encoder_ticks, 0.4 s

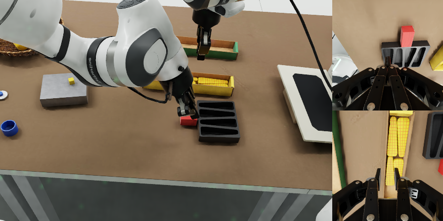R joints 30 9 -4 -115 3 123 115, 518 -122 119, 1 0 -100, -100 0 -1, 27. L joints -31 1 -28 -135 -37 153 -112, 305 -101 89, -2 -42 -91, 100 -4 0, 0. Camera -246 -17 721, 66 -1 -75, 3 -100 4
2384,2146,2000,738,2079,3452,3360,27,1697,2061,1728,508,1623,3785,776,0

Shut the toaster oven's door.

2378,2128,1999,742,2075,3419,3348,27,1697,2061,1728,508,1624,3785,776,0
